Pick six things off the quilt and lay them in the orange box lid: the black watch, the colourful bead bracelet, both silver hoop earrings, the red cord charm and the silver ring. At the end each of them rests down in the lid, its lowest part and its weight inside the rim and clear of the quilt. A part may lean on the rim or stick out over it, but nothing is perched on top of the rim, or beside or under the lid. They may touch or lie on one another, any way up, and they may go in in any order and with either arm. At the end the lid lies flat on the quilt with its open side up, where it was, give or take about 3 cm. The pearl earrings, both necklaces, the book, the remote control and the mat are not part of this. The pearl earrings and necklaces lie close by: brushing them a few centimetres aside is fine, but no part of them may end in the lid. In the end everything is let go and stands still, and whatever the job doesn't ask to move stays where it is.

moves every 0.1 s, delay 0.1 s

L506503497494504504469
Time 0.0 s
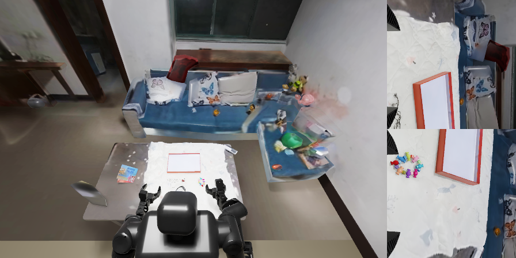C548 R542786367486562577599501517094e567771250 L430787367514531594599501485095e412759225

L512506494487508508469
L516502494484511511473e462509531
L518501494483513512488e462516547
L518500494484514513500
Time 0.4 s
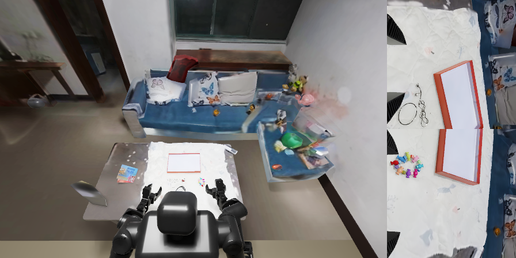C548 R542786367486562577599501517094e567771250 L434792363519553582596507473065e404761234

L519499495484513512500
L518500496486514511500
L512494503492508507500
L506500501488506510500e453476588
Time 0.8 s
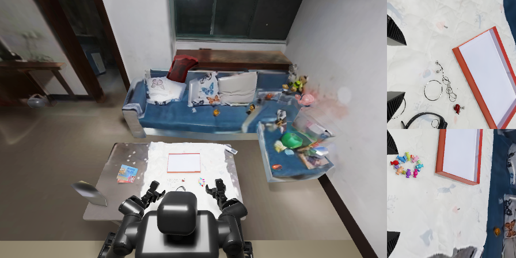C548 R542786367486562577599501517094e567771250 L443794360525573563587512452064e394769260

L509503496481509514500e446456611
L511502491475513518500e445436631
L508501488470516522500e455422643
L498503487465516527500e473414645
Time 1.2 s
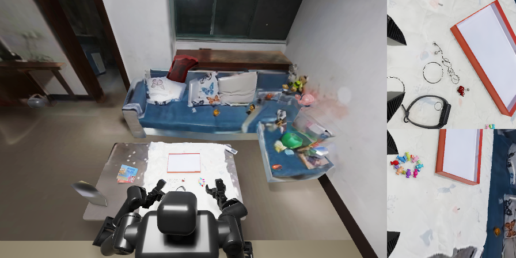C548 R542786367486562577599501517094e567771250 L453797358528580553580511441064e385763280

L487507487463515532500e493411640
L479509491463515536500e513411629
L474509497468513535500e525418608
L476506504474511532500e534428586
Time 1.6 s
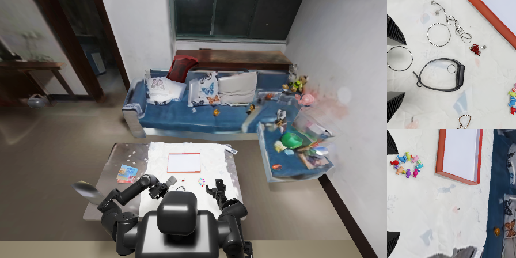C548 R542786367486562577599501517094e567771250 L462799351522596519563501423064e383748313

L480502510486506522500e526452552
L487499512498501510500e510477520
L496500504
hold
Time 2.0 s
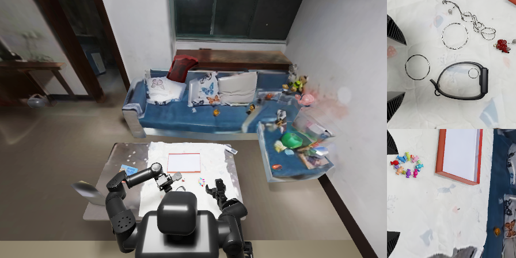C548 R542786367486562577599501517094e567771250 L457800352500600500558500418064e390732332

hold
hold
L500512501
L501522502
L503524498
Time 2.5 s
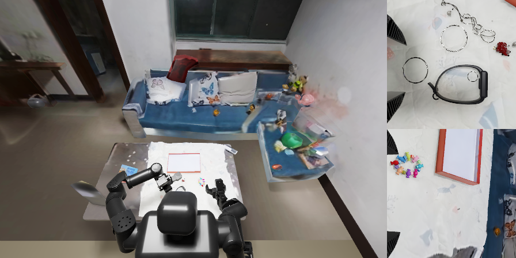C548 R542786367486562577599501517094e567771250 L456803353500600502558502418064e391734332

L503519499e504501502
L502515499e501495504
L499509502
L499509500
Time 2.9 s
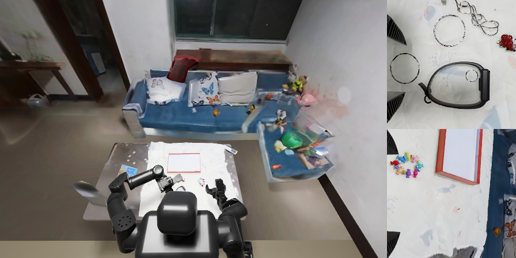C548 R542786367486562577599501517094e567771250 L457811353500600501558501418064e392736331

L500509499
L501508498e500492504
L501507498e499489506
L498505502
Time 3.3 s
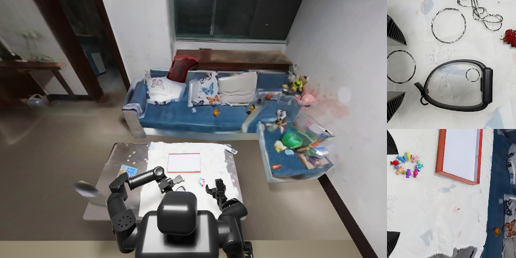C548 R542786367486562577599501517094e567771250 L458814352500600500558500418064e392736331

L499505501
L500503499
Le501495503
Le501495503
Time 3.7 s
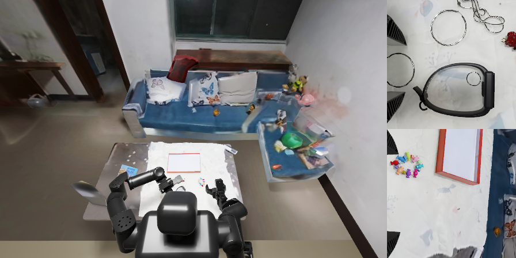C548 R542786367486562577599501517094e567771250 L457816353500600500558500418064e392735332

hold
hold
hold
hold
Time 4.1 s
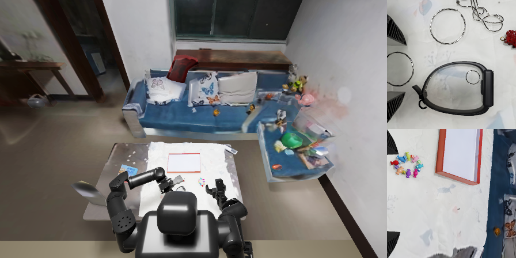C548 R542786367486562577599501517094e567771250 L457816353500600501558501418064e392734332

hold
hold
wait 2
L500500500499500500472
L500500500499500500472
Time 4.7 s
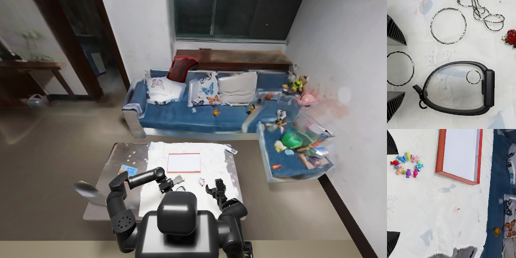C548 R542786367486562577599501517094e567771250 L457816353500600500558500418061e392734332

L500500500500500500478
L500502498500500500487
L500502499500500500487
L500502499499500501487
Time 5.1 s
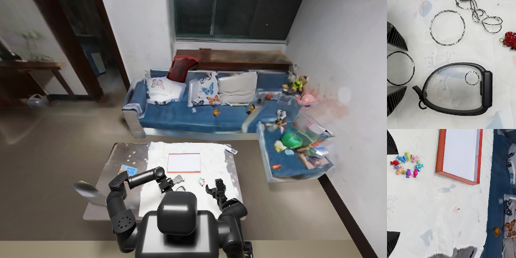C548 R542786367486562577599501517094e567771250 L457815353500600501558500418049e392733333

L500496498
L500490498
L500467501
L499448503
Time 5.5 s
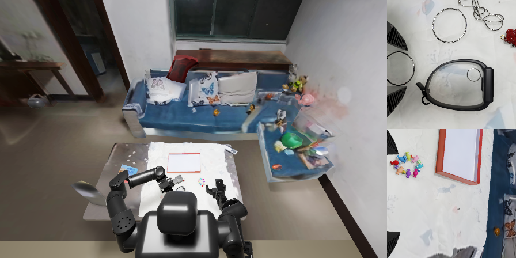C548 R542786367486562577599501517094e567771250 L458812352499600499558499418049e392731334

L499465506e494467508
L499489505e497484504
L498499501
hold
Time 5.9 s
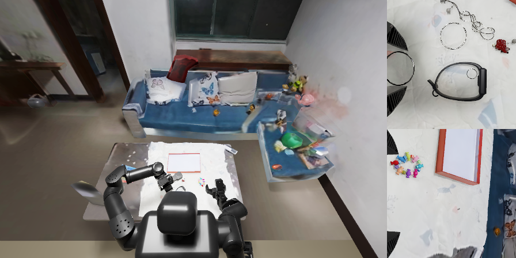C548 R542786367486562577599501517094e567771250 L457801353499600500558500418049e390722336

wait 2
L504495517502500498490
L507492534503499496490
L513490551504498494490
L515490560504498494490
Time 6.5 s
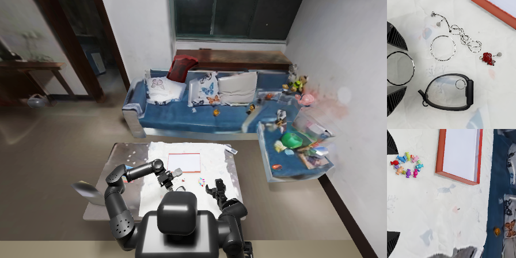C548 R542786367486562577599501517094e567771250 L459799362503600503558501419049e392721338

L517491564504497493490e525497513
L518494564504497492490e524496512
L516494566506497493490
L518496563505497493490
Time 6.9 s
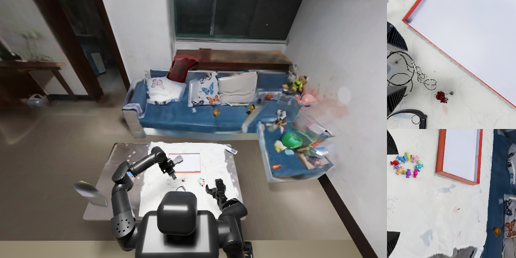C548 R542786367486562577599501517094e567771250 L464797389512599510561501421049e402721342

L518499562504498493490
L515498564505498494490
L510512556505498496490
L507525547504498497490
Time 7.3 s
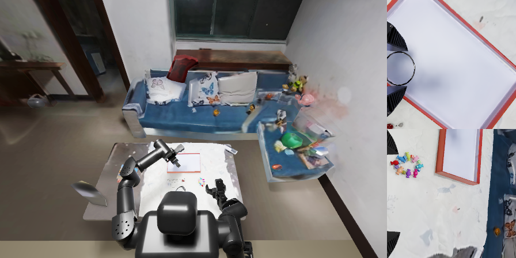C548 R542786367486562577599501517094e567771250 L471797416522596518563500422049e413717347

L503531524
L499530507
L499524499
L500517498
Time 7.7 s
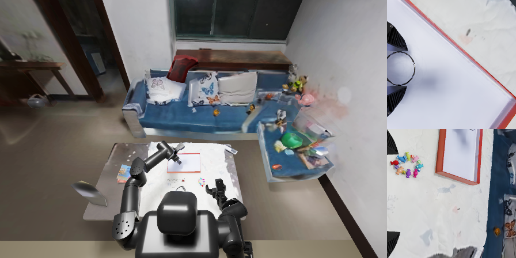C548 R542786367486562577599501517094e567771250 L472807426524595521564501423049e422719348

L501508498
L502503498
L502501499
L502501499
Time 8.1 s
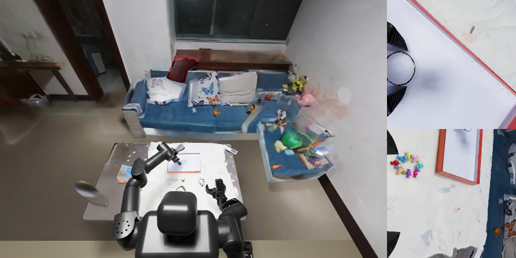C548 R542786367486562577599501517094e567771250 L472810425524595520564501423049e423721348

L501501499
L501501499
L501501499
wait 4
L500500500500500500532
L500500500500500500532
L500500500500500500526
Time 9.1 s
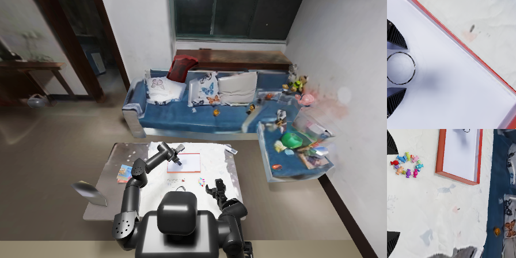C548 R542786367486562577599501517094e567771250 L472810425524595520564500423062e423721348

L500500500500500500510
hold
hold
hold
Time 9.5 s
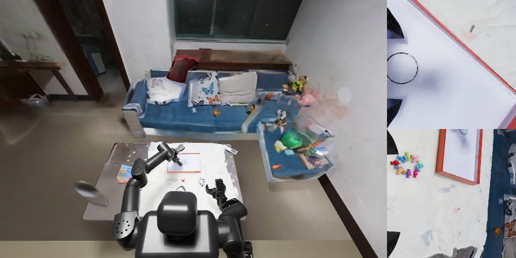C548 R542786367486562577599501517094e567771250 L472810425524595520564500423080e422721348

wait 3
L500481498
L500462496
L500461474500501501500
L500474447499502502500
L502489431497504502500
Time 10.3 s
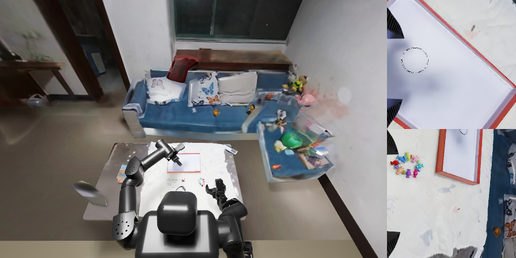C548 R542786367486562577599501517094e567771250 L471799417521596519564501423080e415718347

L503496428497504502500
L502501426497503502500
L501503427497503502500
L500510426497503503500
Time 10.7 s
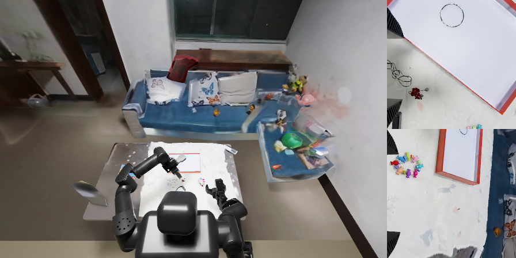C548 R542786367486562577599501517094e567771250 L473797388518597515561501421080e403727341

L498517425497503503500e471502486
L497520439497503503500e478498490
L496517456499503503500
L498509478
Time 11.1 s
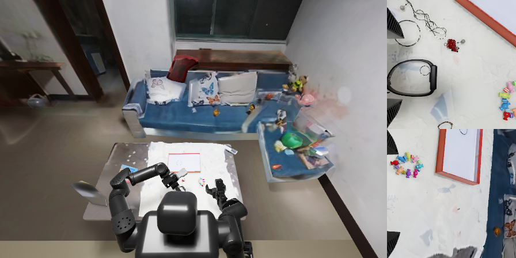C548 R542786367486562577599501517094e567771250 L474803361515598511558500419080e395731336

L498504491
hold
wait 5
L505506504500503500500
L510512507500506500500
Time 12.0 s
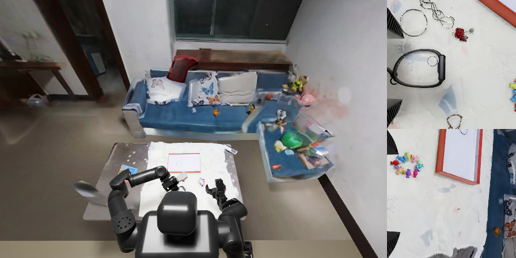C548 R542786367486562577599501517094e567771250 L473805358514598510557500418080e394732335

L511513506499506500500
L508511504499504500500e510496507
L505509503e505492506
L502508503
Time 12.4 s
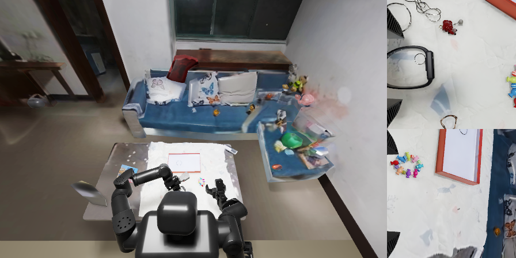C548 R542786367486562577599501517094e567771250 L477810360515598508551499414080e399733337

L502508501
L502508500
L502509499e502495503
L502508499e502493504
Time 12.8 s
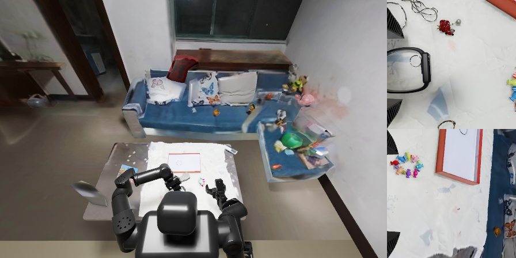C548 R542786367486562577599501517094e567771250 L477813361515598509551500414080e399732337

L500505501501502501500
L501502500
hold
hold
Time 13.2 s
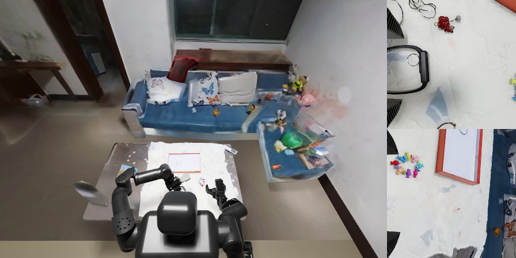C548 R542786367486562577599501517094e567771250 L477815361515598509551500414080e400731338

hold
L500500500500500500464
L500500500500500500464
L500500500500500500471
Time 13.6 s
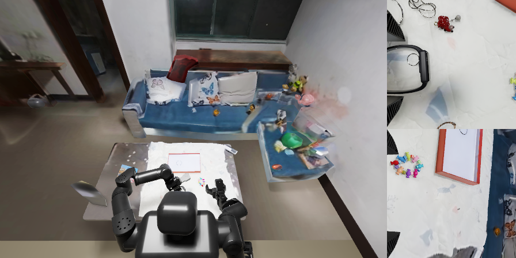C548 R542786367486562577599501517094e567771250 L478815361515598509550500414070e400731338

L500500500500500500479
L500500500500500500479
L500500500500500500479
L500495500
L500489500
L500472501
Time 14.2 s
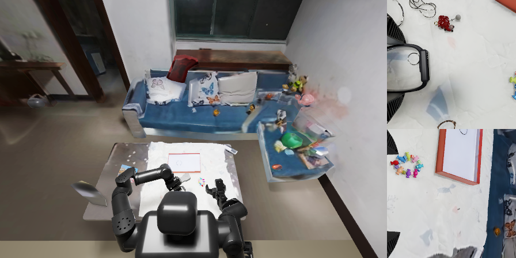C548 R542786367486562577599501517094e567771250 L478813361515599508550500413066e400730339

L500457502
L500470505
L499491505e498489502
L498500501e498495501
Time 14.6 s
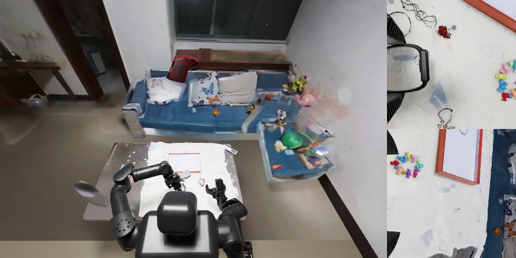C548 R542786367486562577599501517094e567771250 L478802361515598509550500413066e399724340

L498500502
hold
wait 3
L497495518
L494489536
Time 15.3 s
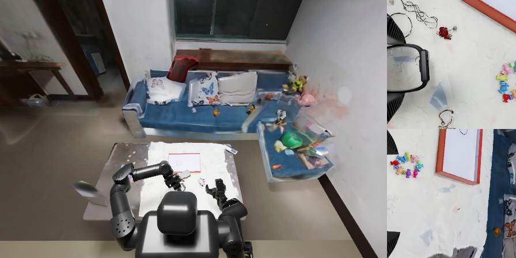C548 R542786367486562577599501517094e567771250 L477802362515599508550500413066e399722341

L493484557502499499490
L492484567
L491488570e517473511
L492492570501499498490e520467512
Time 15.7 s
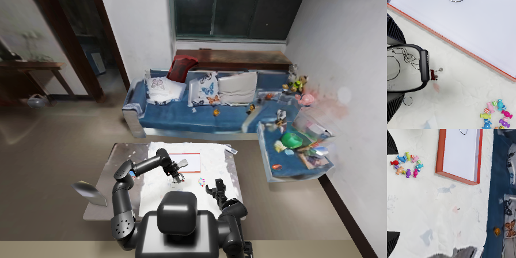C548 R542786367486562577599501517094e567771250 L473798384516598509550500413066e404718344

L487496573
L486498573
L488511564501500501490
L487524557502499500490
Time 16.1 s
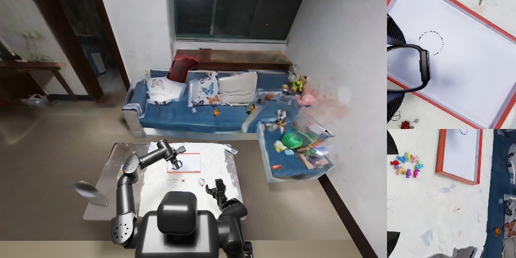C548 R542786367486562577599501517094e567771250 L469797413519598509549499413066e415709348

L490533531
L494535509
L499526500
L500517499
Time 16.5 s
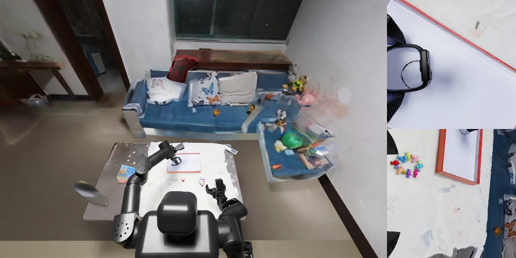C548 R542786367486562577599501517094e567771250 L466809425518598511551500414066e427715349

L501507499
L502503499
Le502505499
hold
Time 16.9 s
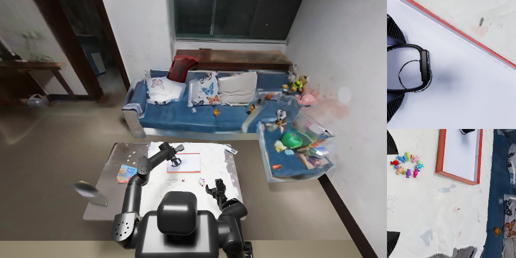C548 R542786367486562577599501517094e567771250 L466811425518598511551501414066e428717349

L503501498
hold
hold
hold
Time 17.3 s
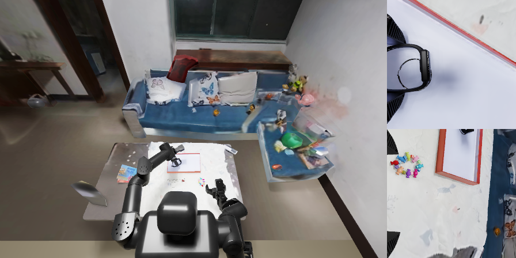C548 R542786367486562577599501517094e567771250 L466812424518598511550500414066e428718349

hold
hold
hold
hold
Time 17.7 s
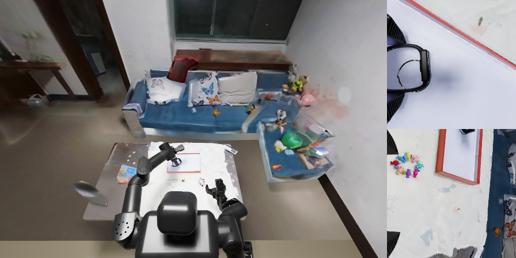C548 R542786367486562577599501517094e567771250 L466811425518598511550500414066e428718349

L500501499500500500514
L500501499500500500514
L500500500500500501512
L500500500500500501506
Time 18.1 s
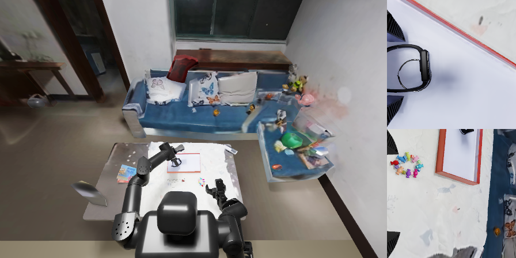C548 R542786367486562577599501517094e567771250 L466812425518598511551500414075e428718349

hold
hold
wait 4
L501481500
L501463500
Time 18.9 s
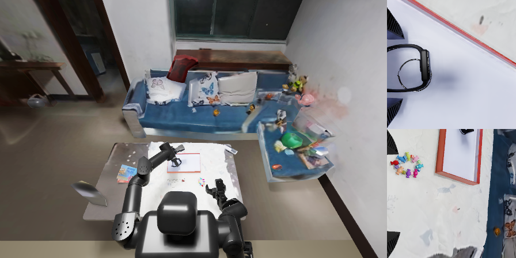C548 R542786367486562577599501517094e567771250 L466811424517598510550500414079e427717349

L504460487500505501500
L507468469500510502500
L513483448499516504500
L516493437499520506500
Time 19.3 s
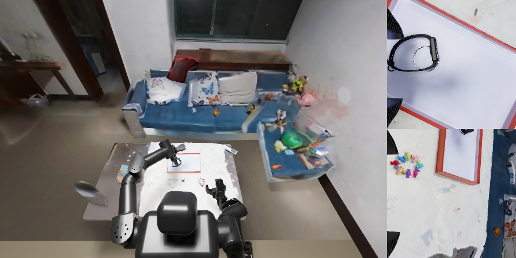C548 R542786367486562577599501517094e567771250 L468798415515599508542501409079e419709349

L517500430498522507500e481499496
L515500431498521507500e488501497
L517504430498520505500
L516507430498520506500
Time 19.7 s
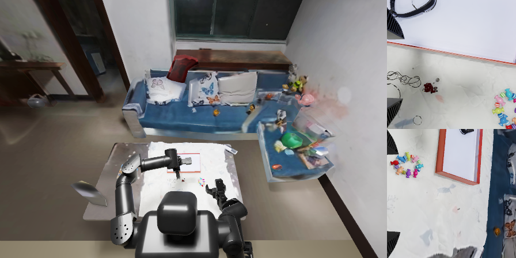C548 R542786367486562577599501517094e567771250 L475798388506600503513502401079e412707348

L512508444498516505500
L511508457499513503500
L504505478499507502500e506495501
L502502491e504493501
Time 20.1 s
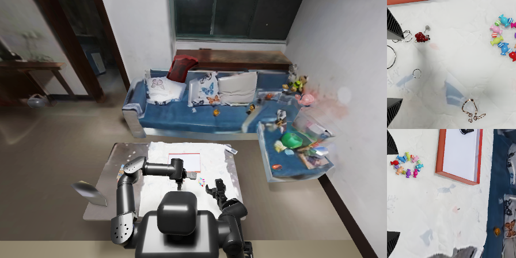C548 R542786367486562577599501517094e567771250 L480801367500600500493500400079e414709348

L499498504
L500499502
hold
hold
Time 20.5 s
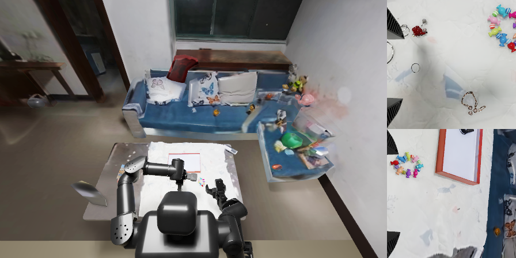C548 R542786367486562577599501517094e567771250 L480801366500600500491500400079e415708348

hold
L500508500501494500460
L500516500501488500460
L501521495498488499462
L503518496498491499480e505512499
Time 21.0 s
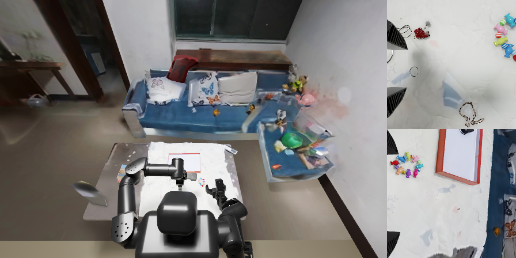C548 R542786367486562577599501517094e567771250 L480804368499600502502502400047e416713348

L501514496499494500492e505501501
L499510501
L499509500
L500509499
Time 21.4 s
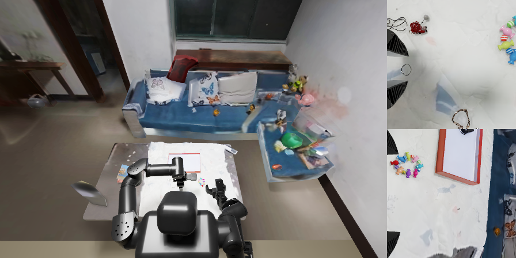C548 R542786367486562577599501517094e567771250 L480810367500600501509501400034e417716348

L500509498e504489502
L500509498e504486503
L497507503
L498505501
